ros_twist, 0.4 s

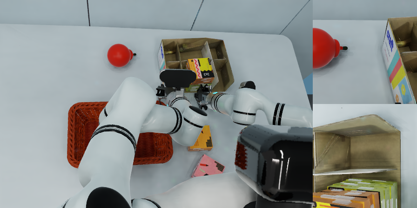R 419 -121 20, 53 6 -85, -85 0 -53, 0. L 433 -2 62, 66 -4 -75, -2 -100 3, 24. Camera 3 205 928, 39 -17 -91, -9 -98 15

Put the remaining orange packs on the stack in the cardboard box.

right_twist: {linear: {x: -0.046, y: -0.002, z: 0.048}, angular: {x: 0.00, y: 0.00, z: 0.00}}
right_gripper: {position: 0.000}
left_twist: {linear: {x: -0.056, y: 0.003, z: 0.050}, angular: {x: 0.00, y: 0.00, z: -0.01}}
left_gripper: {position: 0.019}
